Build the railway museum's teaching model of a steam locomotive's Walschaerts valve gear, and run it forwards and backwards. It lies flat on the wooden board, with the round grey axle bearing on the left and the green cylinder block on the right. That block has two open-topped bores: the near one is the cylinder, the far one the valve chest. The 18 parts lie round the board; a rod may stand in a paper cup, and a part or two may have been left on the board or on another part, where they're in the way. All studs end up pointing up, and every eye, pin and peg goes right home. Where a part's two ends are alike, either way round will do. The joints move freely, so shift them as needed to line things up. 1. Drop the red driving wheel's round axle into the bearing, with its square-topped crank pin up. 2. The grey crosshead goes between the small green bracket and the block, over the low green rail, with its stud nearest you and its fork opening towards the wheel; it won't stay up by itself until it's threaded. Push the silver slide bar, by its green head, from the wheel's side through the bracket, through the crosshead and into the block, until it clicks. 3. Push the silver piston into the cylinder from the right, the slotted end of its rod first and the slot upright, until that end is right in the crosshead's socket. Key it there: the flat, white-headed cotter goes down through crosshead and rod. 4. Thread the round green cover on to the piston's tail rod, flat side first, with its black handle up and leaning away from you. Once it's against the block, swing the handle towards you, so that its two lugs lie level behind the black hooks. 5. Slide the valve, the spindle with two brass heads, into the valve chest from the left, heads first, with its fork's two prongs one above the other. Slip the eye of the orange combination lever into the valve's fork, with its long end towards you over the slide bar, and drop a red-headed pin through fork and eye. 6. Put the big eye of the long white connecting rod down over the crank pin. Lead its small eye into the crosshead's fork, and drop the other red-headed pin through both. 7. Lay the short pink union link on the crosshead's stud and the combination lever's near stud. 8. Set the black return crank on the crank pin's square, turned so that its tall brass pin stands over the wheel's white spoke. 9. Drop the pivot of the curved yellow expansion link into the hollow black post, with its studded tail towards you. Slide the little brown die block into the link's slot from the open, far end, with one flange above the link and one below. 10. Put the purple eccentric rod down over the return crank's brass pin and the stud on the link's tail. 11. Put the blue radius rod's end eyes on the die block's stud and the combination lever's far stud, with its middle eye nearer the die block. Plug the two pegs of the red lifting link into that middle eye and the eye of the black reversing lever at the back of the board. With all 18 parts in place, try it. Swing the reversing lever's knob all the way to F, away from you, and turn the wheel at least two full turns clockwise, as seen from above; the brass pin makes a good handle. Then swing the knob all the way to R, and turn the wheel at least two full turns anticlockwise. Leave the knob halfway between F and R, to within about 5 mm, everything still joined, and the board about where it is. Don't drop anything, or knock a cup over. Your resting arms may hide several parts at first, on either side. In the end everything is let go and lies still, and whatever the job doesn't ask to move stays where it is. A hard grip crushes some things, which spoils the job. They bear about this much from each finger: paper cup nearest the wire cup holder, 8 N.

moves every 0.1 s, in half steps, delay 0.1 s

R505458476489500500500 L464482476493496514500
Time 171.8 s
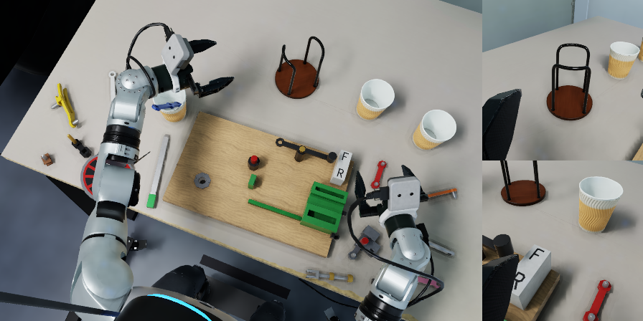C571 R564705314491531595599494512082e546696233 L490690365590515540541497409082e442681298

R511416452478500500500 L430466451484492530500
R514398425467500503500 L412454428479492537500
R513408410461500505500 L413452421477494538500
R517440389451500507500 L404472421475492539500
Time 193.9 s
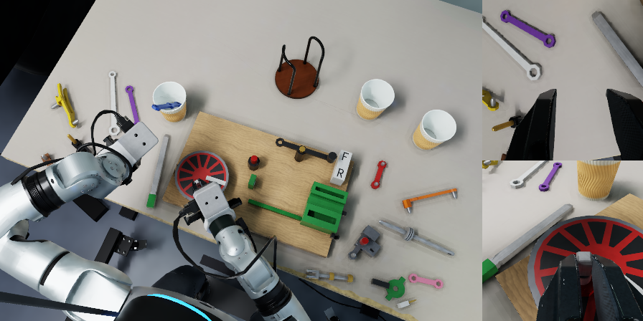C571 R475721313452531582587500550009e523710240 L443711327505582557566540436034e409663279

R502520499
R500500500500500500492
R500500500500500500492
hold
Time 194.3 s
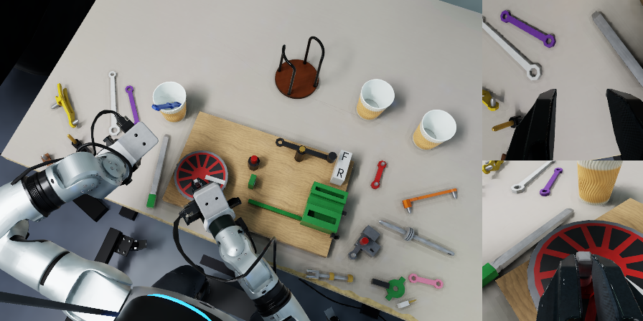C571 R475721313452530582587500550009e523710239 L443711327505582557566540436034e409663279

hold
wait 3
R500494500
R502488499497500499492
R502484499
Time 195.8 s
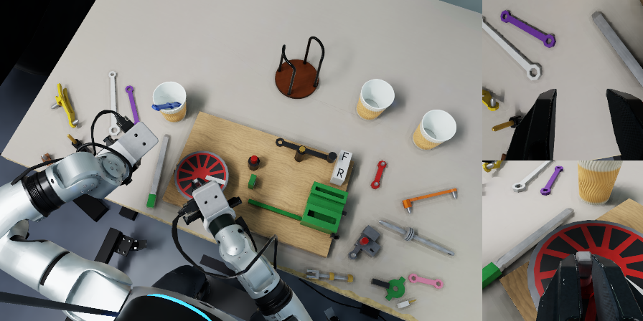C571 R476718313453532582587500550009e523710241 L443711327505582557566540436034e409663279

hold
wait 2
R498500501503502503492
R497502499509502505492
R497506499509500507492
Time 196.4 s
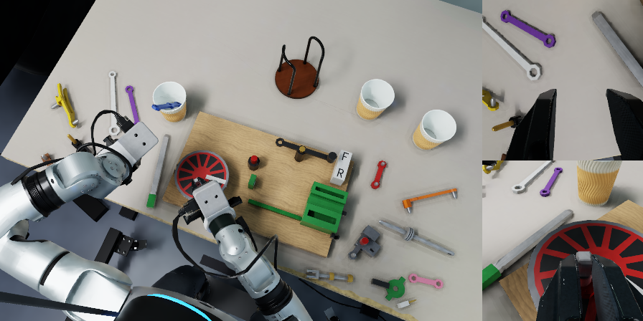C571 R475718313453529583587501549009e523710240 L443711327505582557566540436034e409663279

R497512499509500505492
R497510499
R497508497
R497504497
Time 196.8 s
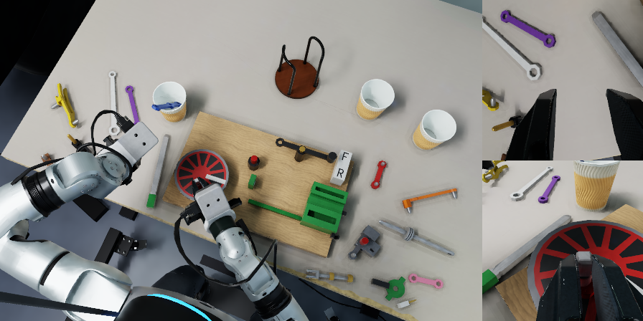C571 R475719313453525585587501548009e523710238 L443711327505582557566540436034e409663279

R498504496
R498506496
R498506496
R499504498
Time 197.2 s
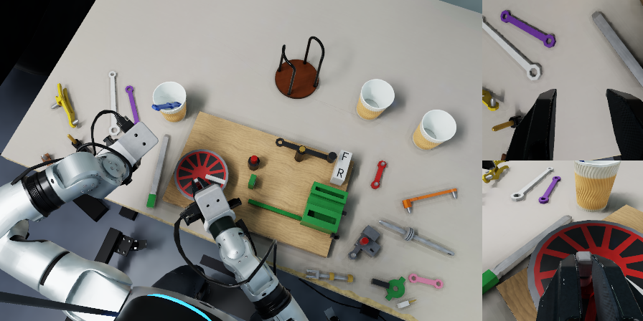C571 R475719313453525584587501549009e523710238 L442711327505582557566540436034e409663279

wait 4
R499502498499498498492
R499506498
R499506498
R500506500
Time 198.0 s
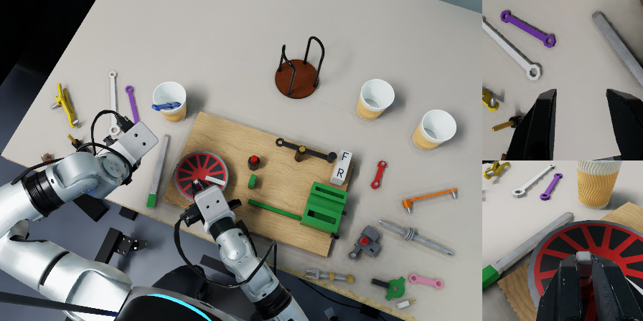C571 R475720312452526584587500550009e523710238 L442711327505582557566540436034e409663279

R500510500
R500514500
R500510500
R500510500
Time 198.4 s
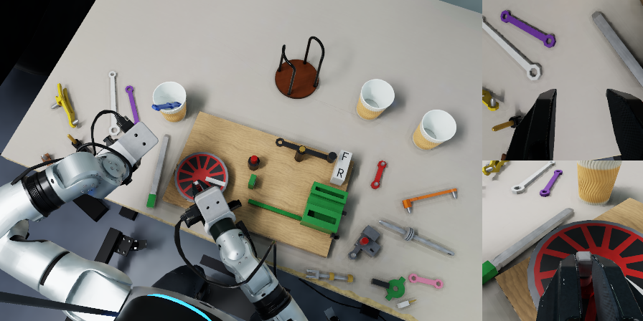C571 R475722312452526584587500550009e523710238 L442711327505582557566540436034e409663279

R500512500
R500512500
R500512500
R498512501
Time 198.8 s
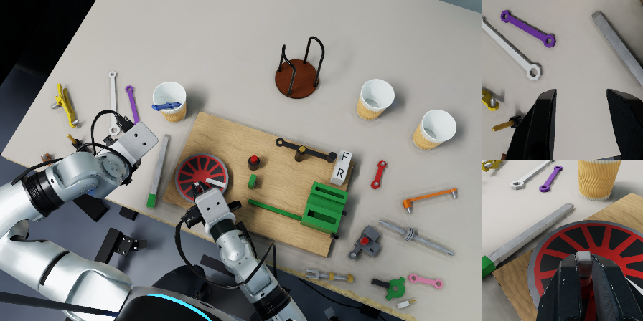C571 R475724313452526584587500550009e523711237 L442711327505582557566540436034e409663279

R500510500
R500508500
hold
hold
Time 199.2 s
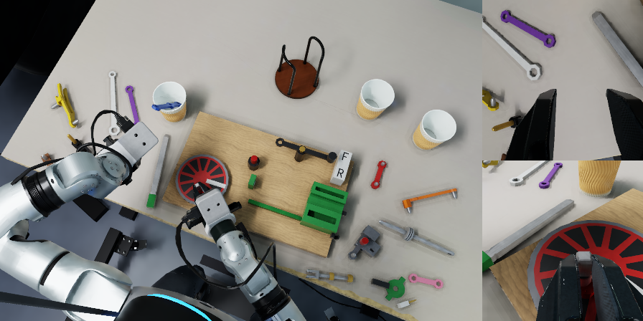C571 R475726313452526584587500550009e523711237 L442711327505582557566540436034e409663279

hold
hold
R498500501498500501516
R498500501500500500516
R500502500497500499512
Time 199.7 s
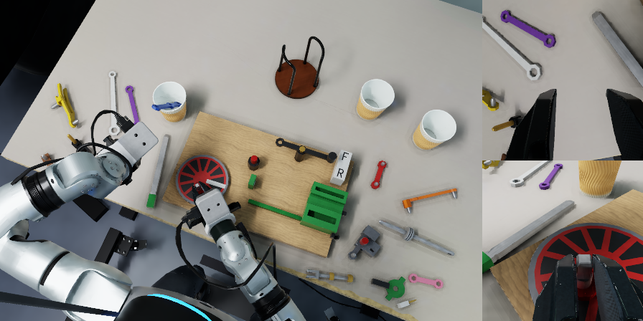C571 R475725313452525584587501550022e522711237 L442711327505582557566540436034e409663279

R502506499
R502506499
hold
hold
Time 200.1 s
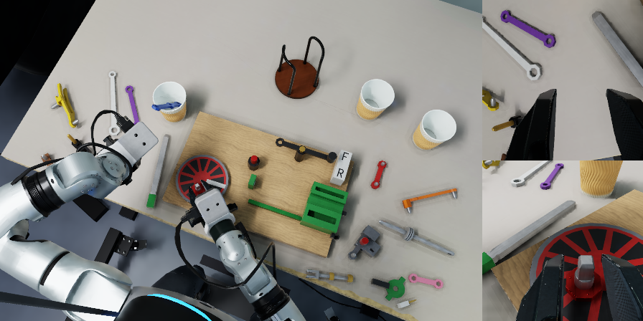C571 R475725313452526584587500550023e523711237 L442711327505582557566540436034e409663279

R510496487
R518492475
R532484458497502499513
R545482447497504499513
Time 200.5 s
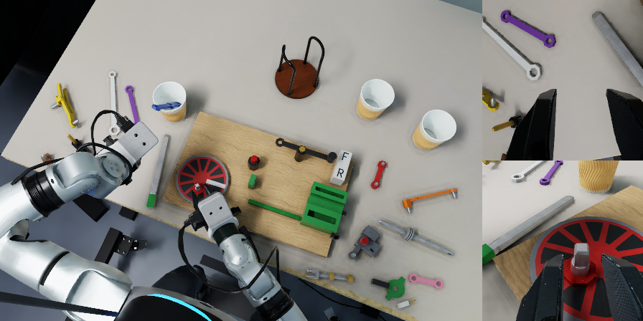C571 R480725307453528583587500549032e527710231 L442711327505582557566540436034e409663279

R573486441493510499507
R594490444488514498500
R607492449486518497500 L504516479497482488500
R611494449485518495500 L508530458494464476500
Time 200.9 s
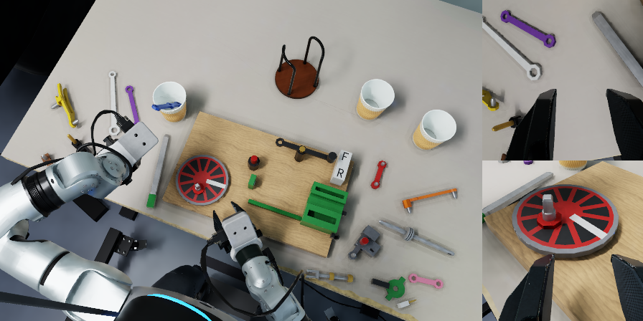C571 R497725297461537585591500542036e536705219 L442713325503582557570538440034e408663277

R611496449486518497500 L521542437490454465500
R613496449486520497500e532450426 L528538436491452463500
R614494451486520497500e525444429 L529540434491450463500e492484480
R617490453487520495500 L533542432490448461500
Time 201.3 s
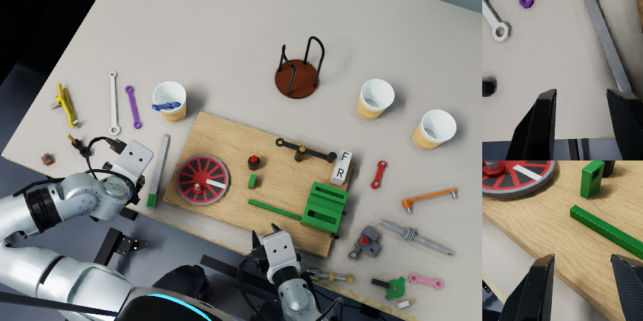C571 R517726286472548583595502531036e542695207 L445721313505584554591520462034e406666273

R620492455487520495500 L529546429486448462500
R620492456487520495500 L524552423483450464500
R627494456489522494500 L512536445487470479500
R629494455488522492500 L506516474494488492500
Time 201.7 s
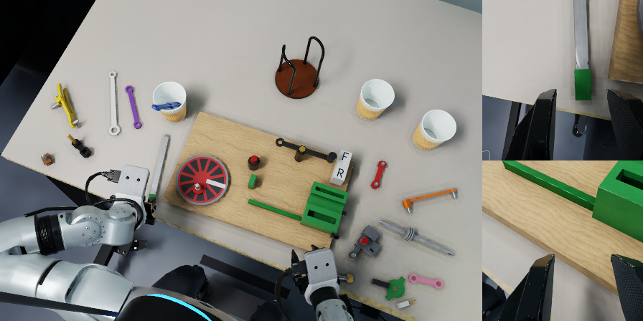C571 R534727277481556580598502521036e545686199 L448728303507586550599500486034e405671269

R630494453488522492500 L502504490
R632494454487522490500 L502504490
R592492472492516492500 L504504490
R550490490498508494500 L504504490
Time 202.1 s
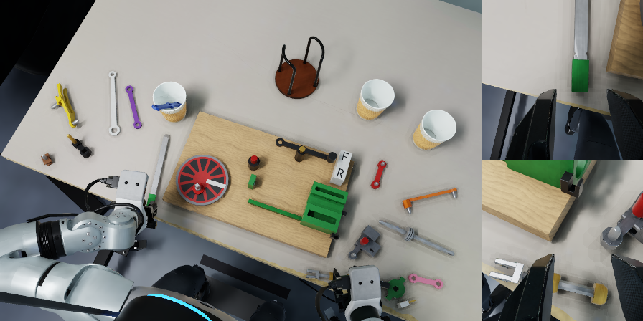C571 R553727269492563577600500510036e545678195 L448728303506586550599500487034e405673268

R521492498 L502504490
R514496498 L502502495
R514498496
R514498496
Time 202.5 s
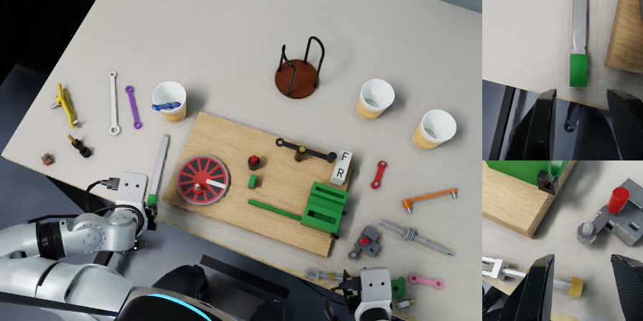C571 R554726269493563577600500509036e545677195 L448728302507587549599500487034e405673268

R510498498
R506498500
hold
hold
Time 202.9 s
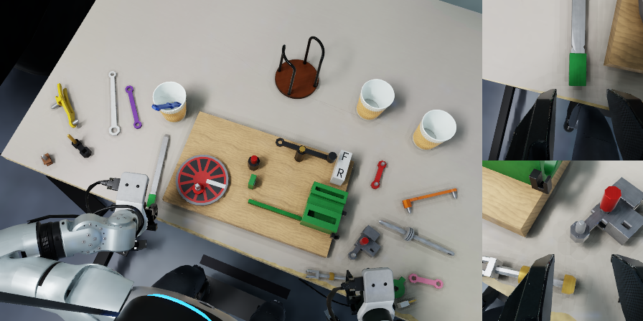C571 R555726269494563577600499509036e545677195 L449728302507587549599500487034e405673268

hold
hold
R498514512500502500493
R498524522500502500493
R497532523
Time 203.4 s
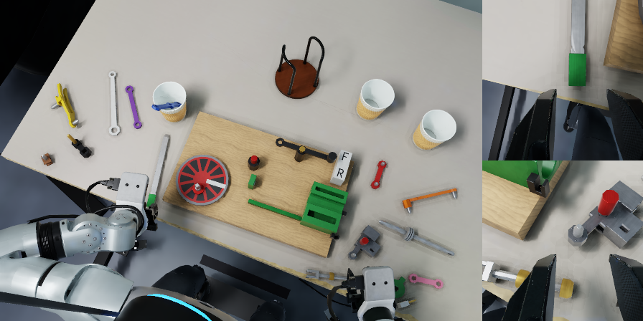C571 R556726272494561579600499508030e546678196 L449728302507587549599500487034e405673268

R497530508494502502500
R495526504494502502500
R497522508
R496520512
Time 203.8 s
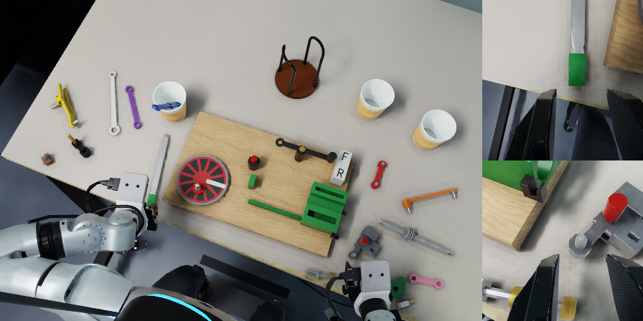C571 R555730274494562578600500507029e547682199 L449728302507587549599500487034e405673268

R498518510
R498514505
R498514505
R498514510
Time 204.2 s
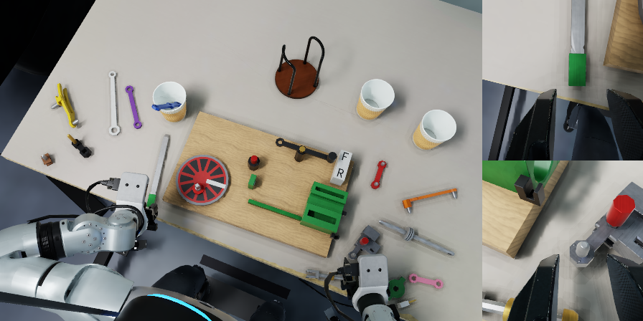C571 R555732276494563578600500507029e547684201 L449728302507587549599500487034e405673268

R496514510
R497510503497498499494
R497506499497498499494
R498504501
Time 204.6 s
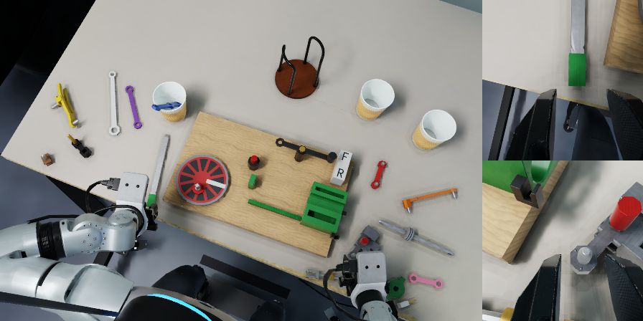C571 R555733277494563577600500507024e547685202 L449728302507587549599500487034e405673268

hold
hold
hold
R498500501500500500476
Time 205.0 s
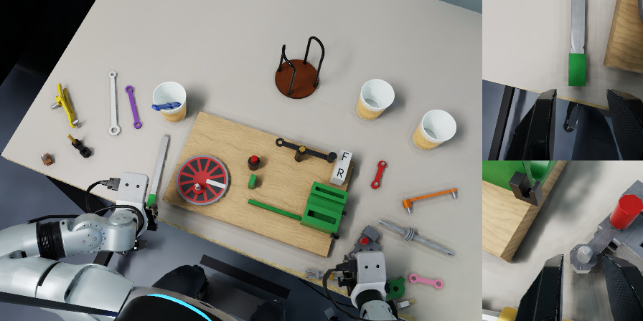C571 R555734277494564577600500507020e547685202 L449728302507587549599500487034e405673268

R498500501500500500476
R498500501500500500485
R498500501500500500485
R498500501500500500485
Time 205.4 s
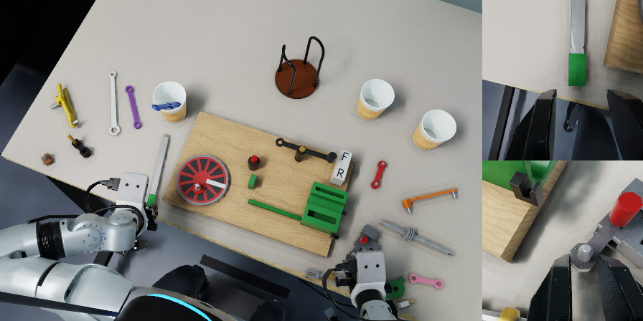C571 R555734277495564577600500507016e547685202 L449728302507587549599500487034e405673268

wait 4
R498480501
R496460502
R482424510504502490490
R468398522510504478490
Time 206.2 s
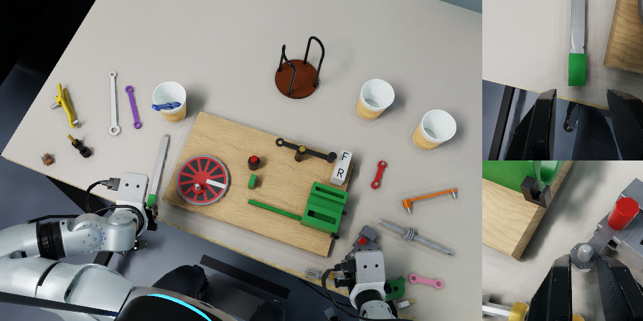C571 R553727277497565576600496507016e549682203 L449728302507587549599500487034e405673268

R440392532514506466490
R425396538515508459490
R401434539514506455490
R386478532506502458490
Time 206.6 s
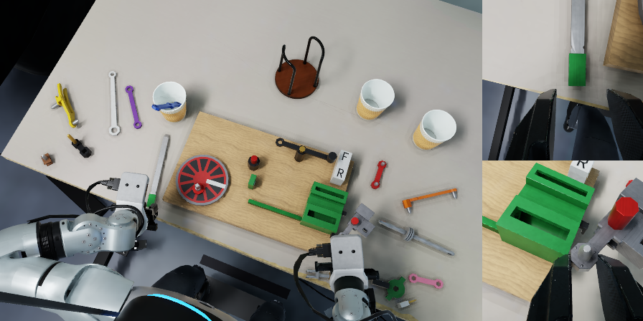C571 R542708286515552584596473500016e551683210 L449728302507587549599500487034e405673268

R380518524488484488490
R388532518475466508490
R410544518470460526490
R415544525473458535490
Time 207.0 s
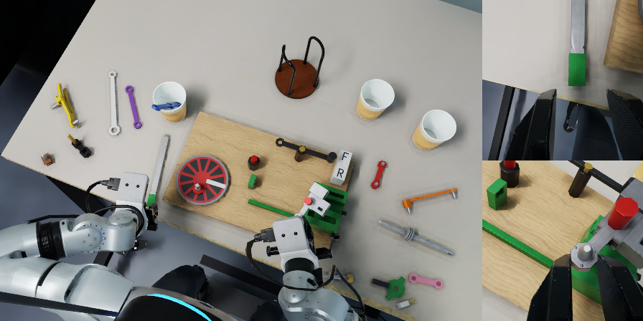C571 R519711292495559581595478522016e550692229 L449728302507587549599500487034e405673268

R418564527477460538490
R421576533480460536490
R454556524488476522490
R486526514497490508490
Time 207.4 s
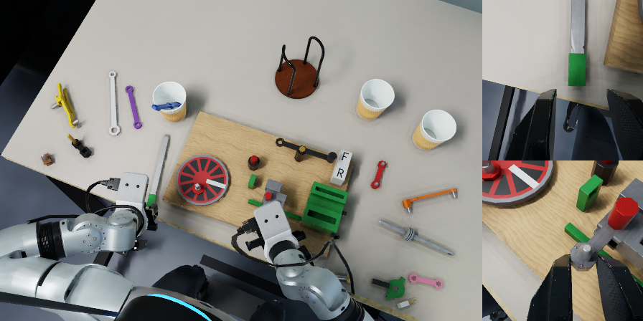C571 R507722296468565569591500542016e547695233 L449728302507587549599500487034e405673268

R499502507
R498496505
R500496504
R500496504
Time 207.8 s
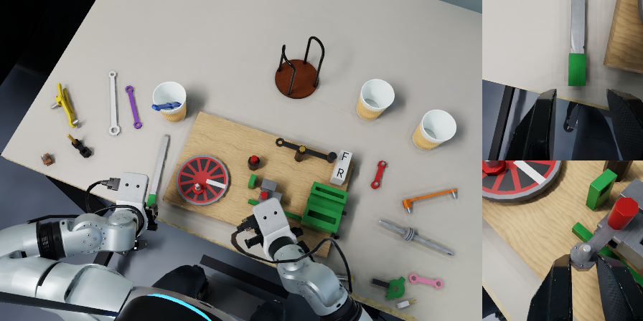C571 R507722296467564569590500543016e547696233 L449728302507587549599500487034e405673268

R499496503
hold
hold
hold
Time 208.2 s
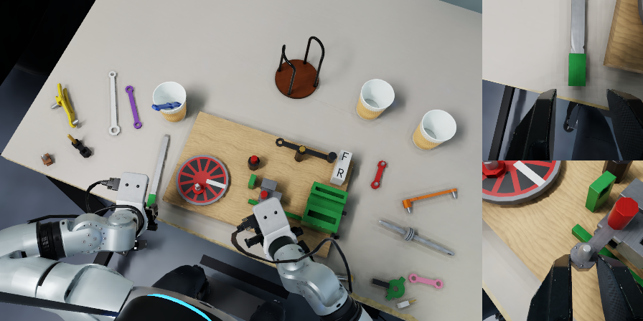C571 R507722296467564570590500543016e547696233 L449728302507587549599500487034e405673268

hold
R500506500
R501512497502502499490
R501512497
R501512497502502499490
R499512498
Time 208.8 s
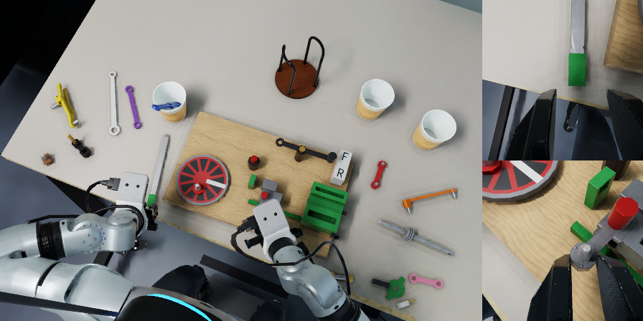C571 R507724296468563571591499542016e547697232 L449728302507587549599500487034e405673268

R501512497
R501506497
R502504499
R499504498
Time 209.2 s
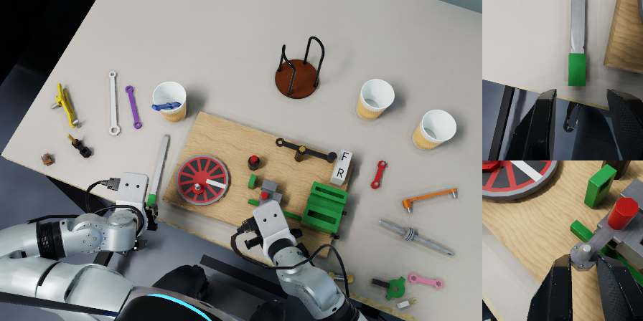C571 R507725296468563571591499542016e546697231 L449728302507587549599500487034e405673268

R499504498
R499504498
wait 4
R502502499501502502490
R502504499
R500504500
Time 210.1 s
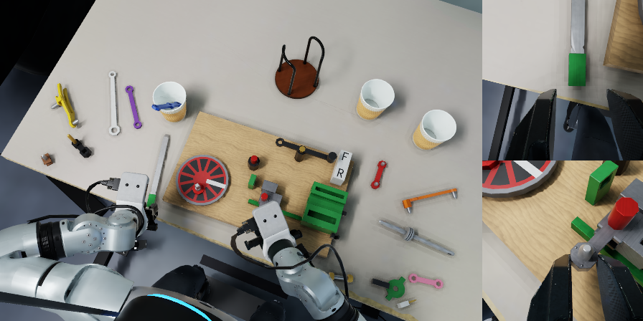C571 R507725296468562571591500541016e546697231 L449728302507587549599500487034e405673268

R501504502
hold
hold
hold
